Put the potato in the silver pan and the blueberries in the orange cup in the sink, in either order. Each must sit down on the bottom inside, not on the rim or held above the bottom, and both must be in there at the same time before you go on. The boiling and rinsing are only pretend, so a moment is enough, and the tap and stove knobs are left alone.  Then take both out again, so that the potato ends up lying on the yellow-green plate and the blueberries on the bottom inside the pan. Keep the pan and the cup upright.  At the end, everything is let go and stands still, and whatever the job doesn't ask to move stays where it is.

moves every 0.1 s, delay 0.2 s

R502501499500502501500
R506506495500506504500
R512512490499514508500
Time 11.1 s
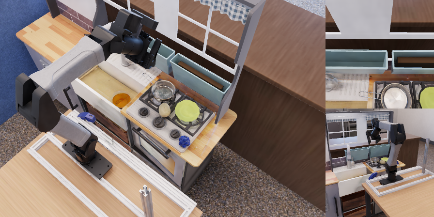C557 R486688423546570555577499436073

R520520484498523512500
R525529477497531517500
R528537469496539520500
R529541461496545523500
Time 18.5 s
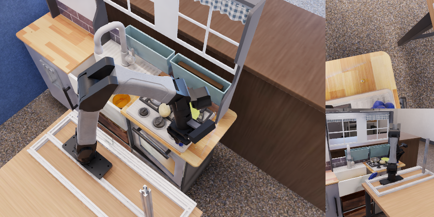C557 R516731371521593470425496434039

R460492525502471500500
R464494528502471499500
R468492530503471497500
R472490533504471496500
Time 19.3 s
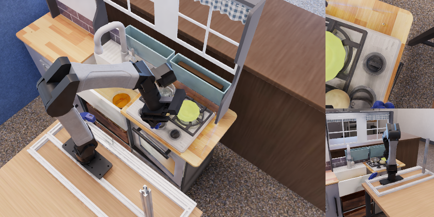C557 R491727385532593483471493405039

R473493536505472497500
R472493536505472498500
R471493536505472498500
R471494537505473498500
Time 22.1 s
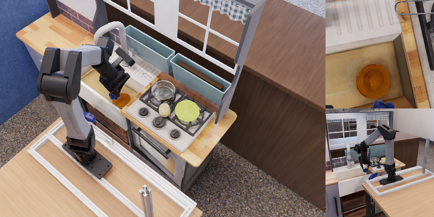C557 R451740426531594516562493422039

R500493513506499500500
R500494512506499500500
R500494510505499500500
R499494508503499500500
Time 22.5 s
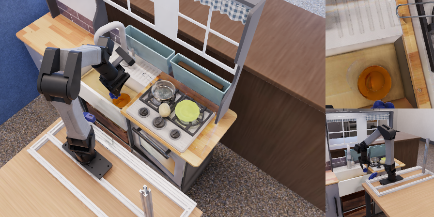C557 R451740427531593518562494421039

R499495505
R499496503
R499498500
R499499498
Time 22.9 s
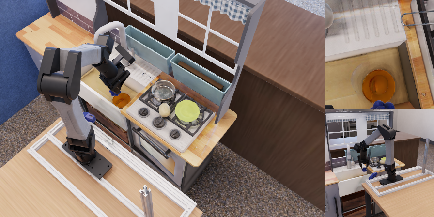C557 R452739430531593521562497421039

R499499498
R499499498
R499500498
R500501497
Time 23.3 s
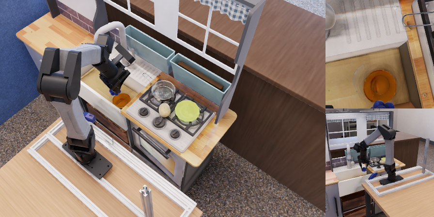C557 R451739430531593521562497422039

R500501497
R500501497
R500501497
R500501497
R500501498
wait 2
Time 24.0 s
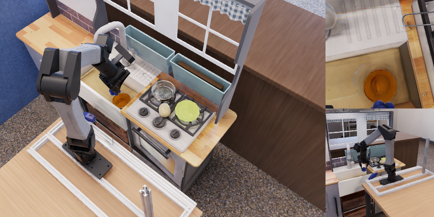C557 R451739429531593521562497422039

hold
R503514502
R506527506501500501500
R509541509
R509549510
R508539509
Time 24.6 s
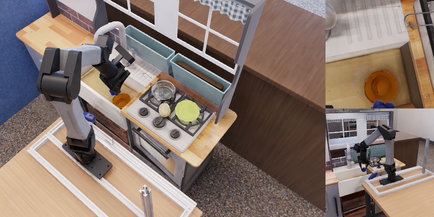C557 R452743430530593521562497422039

R507531512504499500500
R506526512505499500500
R506527510504500500500
R505524506
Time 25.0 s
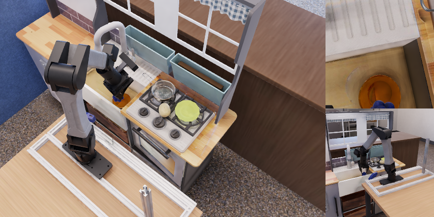C557 R453753432530593521562498422039

R504521504
R504518504
R503519502
R503519500
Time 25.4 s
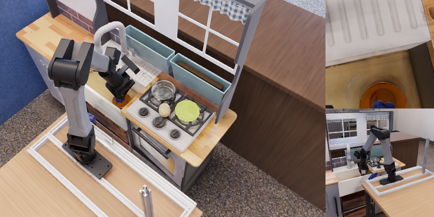C557 R454757434530593523562499421039

R502516498
R503516498
R502516498
R502517498
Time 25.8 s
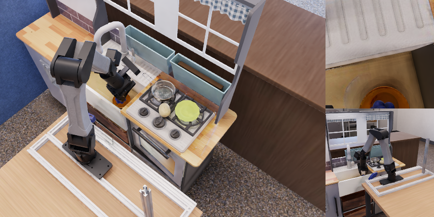C557 R454760434530593523562500421039

R502515497
R502512497
R502510497
R502510496
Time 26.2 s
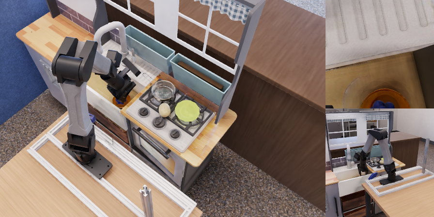C557 R454762434530593523562500421039

R501510496
R501509496
R500505498
hold
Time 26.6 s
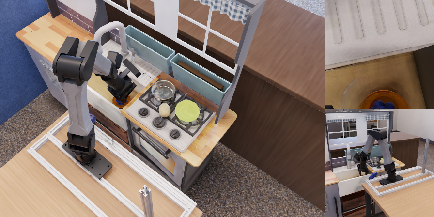C557 R455764433530593522562499421039

R500502499
R500502499
R500502498
R500502498
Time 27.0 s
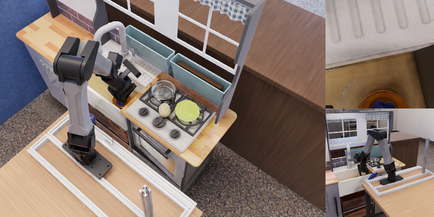C557 R455764434530593523562500422039

R500502498
R500501499499500500514
R500501499499500500507
R499489498
R498476499500500500494
R498455497
R499435499502499499500
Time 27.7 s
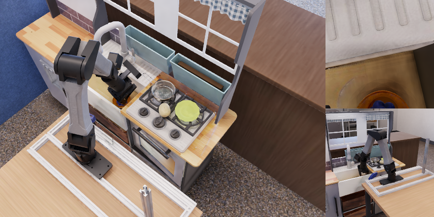C557 R455764432529593521562498422045

R507424495503495499500
R514423488503491498500
R522442476501487498500
R524461467499484498500
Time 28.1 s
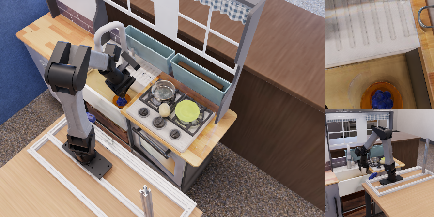C557 R457745433530591527564502423045

R524475466498481499500
R523482465499479499514
R523483467500477499514
R522483471502477498508
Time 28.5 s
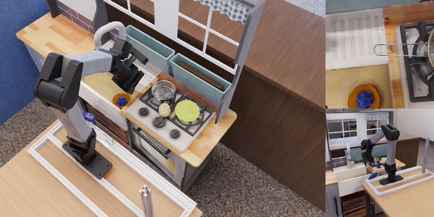C557 R468735424529590532572502431051

R522482473503476497500
R522482473503475497500
R521483474503475498500
R521482474503475498500
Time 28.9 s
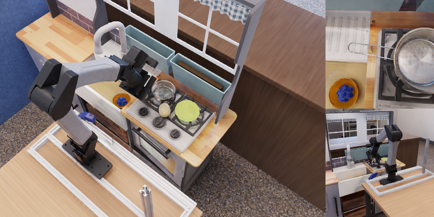C557 R478732414524589539583502444061

R523479477505474497500
R525476481506475496500
R525476482506475496500
R521480484505476497500
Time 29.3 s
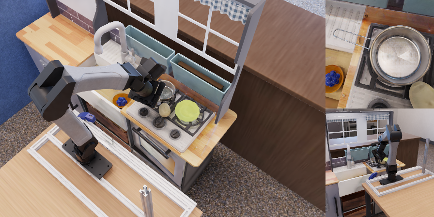C557 R488729404518587545591503459061

R515483486504478498500
R511485489503481498500
R503487495502485499500
R503487496502488499500
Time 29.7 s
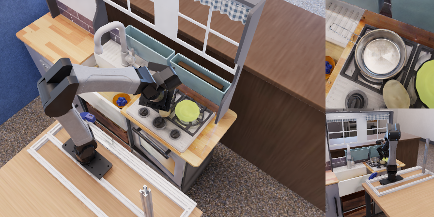C557 R496726398511585551597502475061

R503487496502490499500
R506487494502492499500
R506487495502493499500
R505488496502493499500
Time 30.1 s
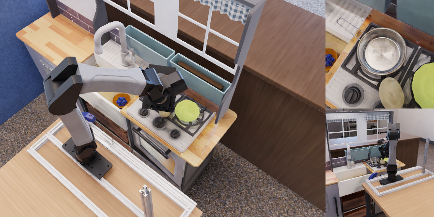C557 R498724396507584554599502484061

R504488497502494499500
R504488497502494499500
R504488497502495499500
R502489499501496499500
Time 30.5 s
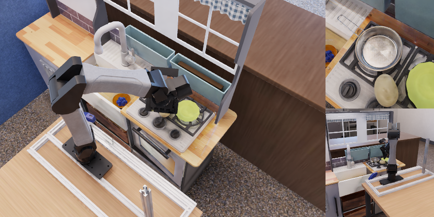C557 R500724394505583555599502489061

R501490501501497499500
R499490502
R500490502
R500490502
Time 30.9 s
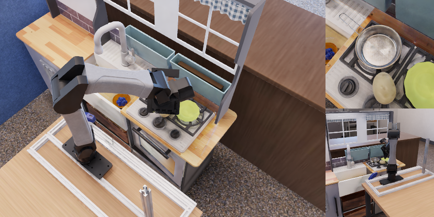C557 R501724393503583556600502492061

R501490502
R501491502
R499494502
R498497501
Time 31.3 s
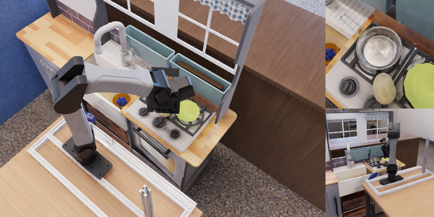C557 R501722393503583556600501492061

R498498500
hold
R500498500
R501498500
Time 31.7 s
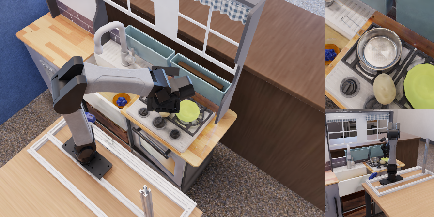C557 R501722393503583556600502492061

R501498500
R501498500
R501498501
hold
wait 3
